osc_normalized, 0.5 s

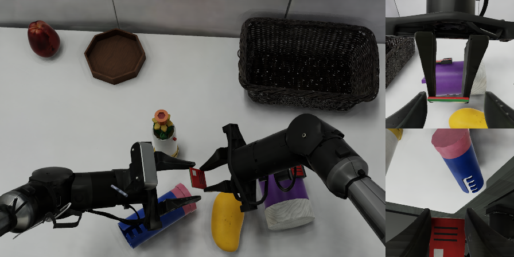R 272 -27 179, -8 67 -74, -95 -27 -14, 33. L 255 7 203, 24 -91 -34, -97 -23 -7, 51. Camera 16 -16 951, 41 3 -91, 7 -100 0

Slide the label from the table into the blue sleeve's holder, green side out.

[-0.004, -0.001, -0.004, -0.001, 0.005, 0.000, 0.55, 0.004, 0.001, -0.003, 0.003, 0.000, -0.003, 0.51]
